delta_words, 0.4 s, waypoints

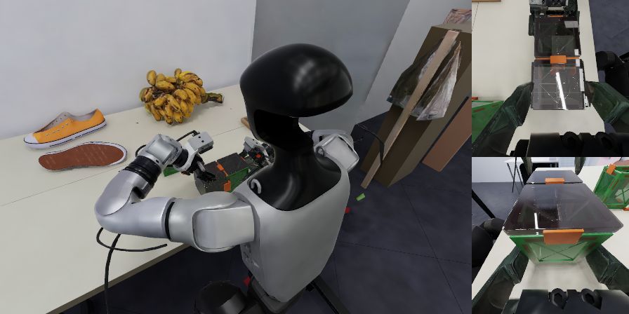R 9 535 536, -78 42 -46, -50 0 86, 73. L -81 476 480, 56 76 33, 51 0 -86, 74. Camera 572, 0 66 75, 100 0 0

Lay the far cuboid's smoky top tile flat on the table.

R right 1 down 2 near 1 tipright 1 close 13 L left 22 up 5 near 14 tipnear 1 ccw 1 close 12
